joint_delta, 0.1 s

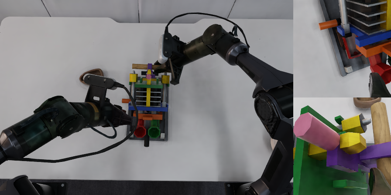R joints 18 116 -85 46 54 -94, 393 -43 171, 4 67 -74, 100 -7 0, 17. L joints -47 73 -49 -1 40 -31, 213 77 234, 33 -37 -87, -32 -91 27, 21. Camera -1 1 858, 38 0 -92, -1 -100 0

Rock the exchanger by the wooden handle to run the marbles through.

R481580413500527485483 L500500500500500500501
